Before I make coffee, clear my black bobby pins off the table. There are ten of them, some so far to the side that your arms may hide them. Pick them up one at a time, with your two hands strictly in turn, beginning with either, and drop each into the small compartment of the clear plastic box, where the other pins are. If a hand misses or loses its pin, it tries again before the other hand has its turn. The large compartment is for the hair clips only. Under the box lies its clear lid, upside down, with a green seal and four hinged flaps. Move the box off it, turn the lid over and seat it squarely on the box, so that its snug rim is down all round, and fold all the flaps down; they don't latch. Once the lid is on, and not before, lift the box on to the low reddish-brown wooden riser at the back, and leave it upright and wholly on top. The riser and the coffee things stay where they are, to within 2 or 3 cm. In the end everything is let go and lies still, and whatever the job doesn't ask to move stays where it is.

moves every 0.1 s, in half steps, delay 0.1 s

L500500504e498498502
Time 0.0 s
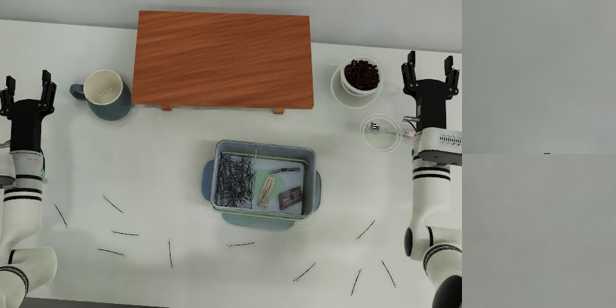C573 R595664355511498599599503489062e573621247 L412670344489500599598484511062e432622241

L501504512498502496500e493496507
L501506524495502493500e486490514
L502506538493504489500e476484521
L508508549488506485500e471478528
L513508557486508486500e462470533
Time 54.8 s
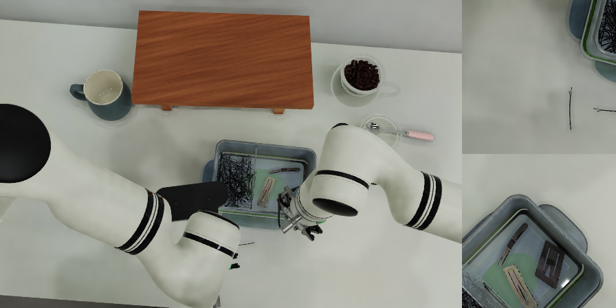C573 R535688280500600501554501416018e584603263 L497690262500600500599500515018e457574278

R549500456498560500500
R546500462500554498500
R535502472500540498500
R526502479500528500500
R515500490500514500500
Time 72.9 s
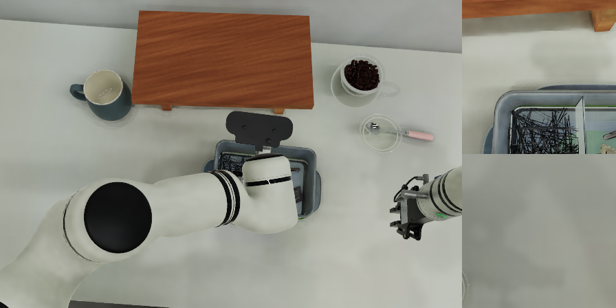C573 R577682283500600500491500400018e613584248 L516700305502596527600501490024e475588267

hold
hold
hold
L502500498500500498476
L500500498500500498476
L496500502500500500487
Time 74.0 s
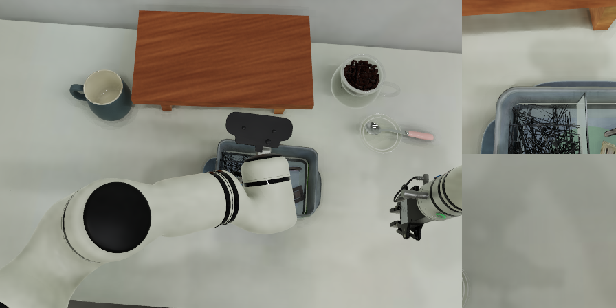C573 R577682283500600500491500400018e613584248 L517700305503596527600500490002e474588267

hold
hold
L498482502
L498466502
L474456503502498500499
L450454500502496500499
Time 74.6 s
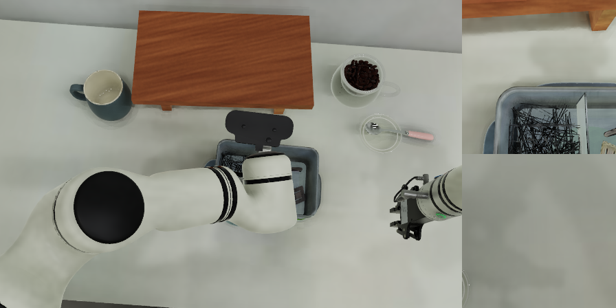C573 R577682283500600500491500400018e613584249 L515695303503596526600499492002e470584270

R480500502 L411470500502494502499
R462500502 L391486501502490502499
R428502505 L382498494502490502499
R408504507 L388498493502490500499
R380502510 L388498491500490500499
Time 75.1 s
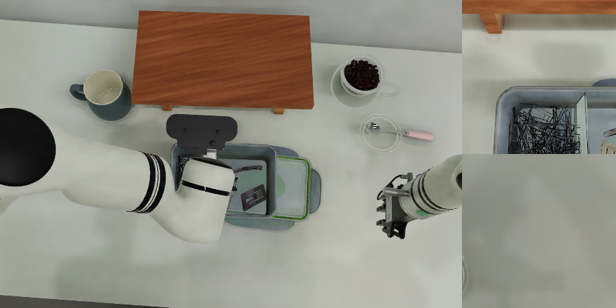C573 R566682284501600500489500401018e606588255 L490692301500596528600500500002e453574278

R368502512 L386498491500490500499
R360504511 L386500489500490500499
R362504510 L384500490500488500499
R362504508 L400510490500490500499
R364502508e377526535 L412522490500490500499
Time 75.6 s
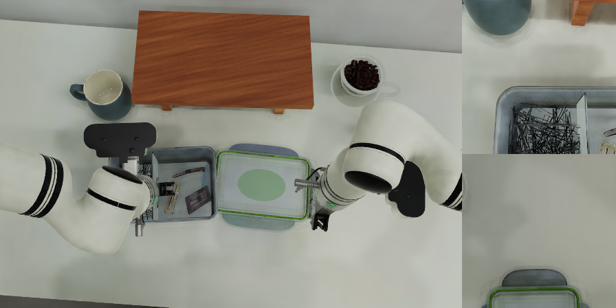C573 R535683287500600500489500401018e584595269 L463692298497596528600501508002e434572278

R376502505e384522522 L455534491
R387504501 L483540494
R417502500 L505532495
R436500502 L505522491
R468500500 L502514496
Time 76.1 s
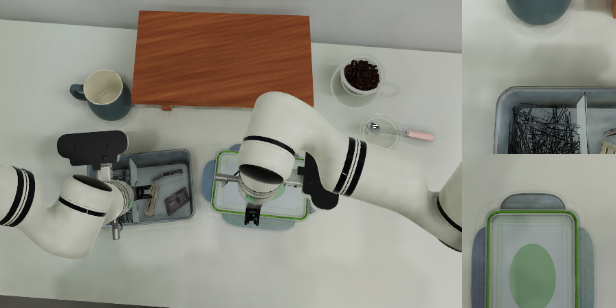C573 R511684289500600500491500400018e562597273 L457699298497596527599500512002e428577276

R486500498 L502512498
L502508496
L504504496
L502502496
L502502496
